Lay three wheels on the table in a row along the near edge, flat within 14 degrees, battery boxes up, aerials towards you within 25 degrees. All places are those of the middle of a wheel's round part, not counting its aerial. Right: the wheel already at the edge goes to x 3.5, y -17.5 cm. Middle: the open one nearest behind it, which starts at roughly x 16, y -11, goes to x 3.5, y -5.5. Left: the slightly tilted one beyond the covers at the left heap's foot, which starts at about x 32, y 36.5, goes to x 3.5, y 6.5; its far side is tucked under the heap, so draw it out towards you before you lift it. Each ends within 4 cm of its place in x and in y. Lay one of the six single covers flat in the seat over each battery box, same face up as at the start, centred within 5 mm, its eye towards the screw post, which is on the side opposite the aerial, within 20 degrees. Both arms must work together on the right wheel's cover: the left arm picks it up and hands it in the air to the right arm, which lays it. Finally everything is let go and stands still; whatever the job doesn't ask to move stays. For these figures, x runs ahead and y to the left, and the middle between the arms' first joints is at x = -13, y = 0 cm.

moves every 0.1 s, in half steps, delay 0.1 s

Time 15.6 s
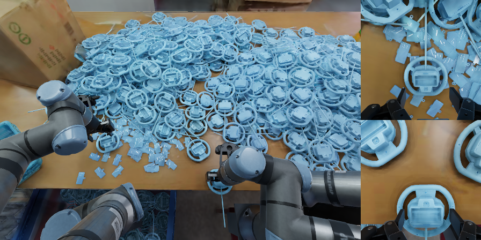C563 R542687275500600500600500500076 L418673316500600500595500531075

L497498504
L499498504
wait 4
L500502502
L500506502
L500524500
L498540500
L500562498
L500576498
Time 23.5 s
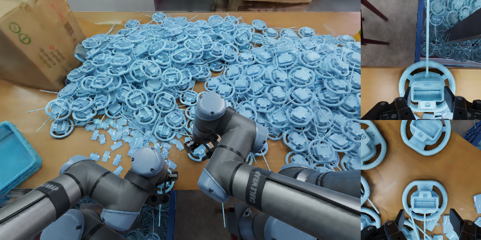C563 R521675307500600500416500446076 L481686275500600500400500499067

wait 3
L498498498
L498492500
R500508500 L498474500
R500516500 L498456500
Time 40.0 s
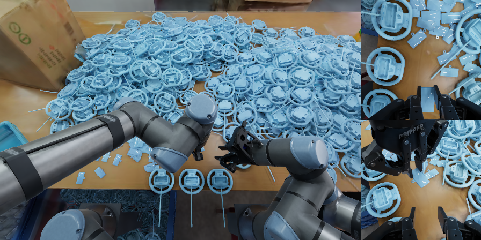C563 R538665297447582522541502591041 L516669302500600500483500599025

R554492552514434541500 L615502525500530500500
R547492546512444538500 L588502519500522500500
R542492541509452534500 L576502517500520500500
R539492537507458530500 L565504513500516500500
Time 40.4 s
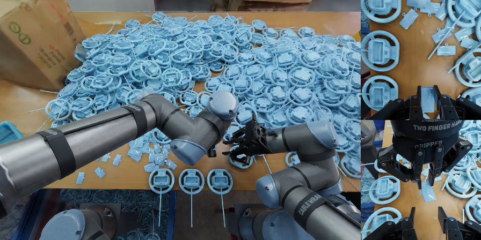C563 R543665302432573510516501599041 L528669305500600500494500600025

R528494527505470521500 L543504507500512500500
R519496519504482515500 L530504505500508500500
R510496512501490508500 L516502501
R505498507501496504500 L508502499
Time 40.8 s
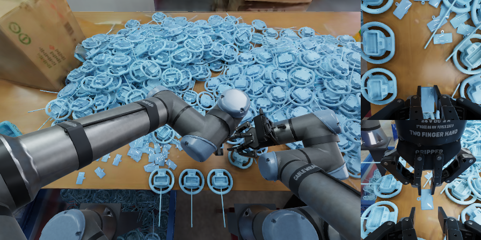C563 R547664305425566501501500600041 L534669306500600500499500600025

R503498505 L504502499
R502500502
hold
hold
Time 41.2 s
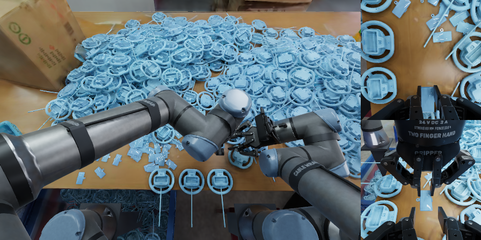C563 R547664306424565500500500600041 L535669306500600500500500600025

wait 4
R498500500
R498502500
R490506498
R482512497
R474518498
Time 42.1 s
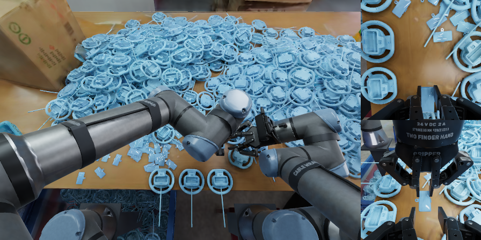C563 R547664306424565501500499600041 L535669306500600500500500600025

R468524497
R470522497
R472520497
R480514497
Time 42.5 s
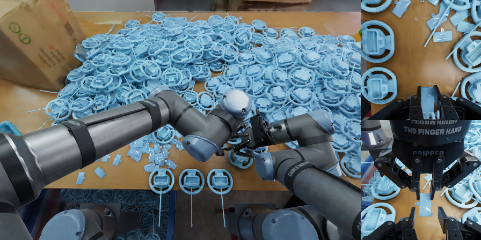C563 R544666306424565501500499600041 L535669306500600500500500600025

R486510498
R492506499
R496504499
R498502498498498500460
